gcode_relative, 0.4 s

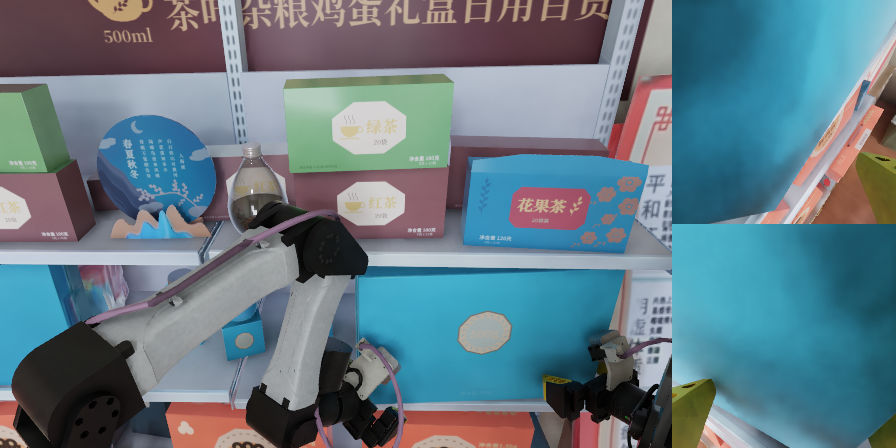R 374 -339 -248, 85 49 -22, 50 -86 2, 94. L 338 -9 -270, 66 -55 -51, -72 -66 -21, 94. Camera -238 8 364, 88 6 -47, 5 -100 -3

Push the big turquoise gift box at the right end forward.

T1 G91 G1 X-0.3 Y-11.5 Z-0.9 A0.5 B0.1 C0.0 S94.4
T2 G91 G1 X1.9 Y11.5 Z0.1 A0.4 B0.1 C0.2 S94.4
